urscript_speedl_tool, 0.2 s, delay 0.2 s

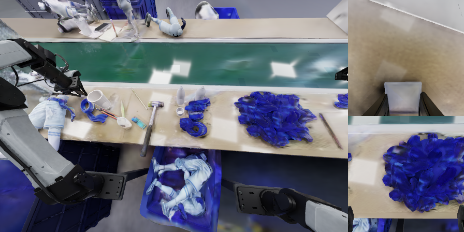R 368 145 146, 2 89 46, 100 1 -6, 98. L -532 436 346, -2 100 3, 97 1 25, 29. Camera 450, -3 91 42, 100 3 0

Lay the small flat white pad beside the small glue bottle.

speedl(in_tool([0.000, 0.000, 0.000, 0.00, 0.00, 0.00]), a=5) # right
rq_move(0) # right
speedl(in_tool([0.000, -0.003, -0.001, 0.00, -0.01, -0.03]), a=5) # left
rq_move(137) # left
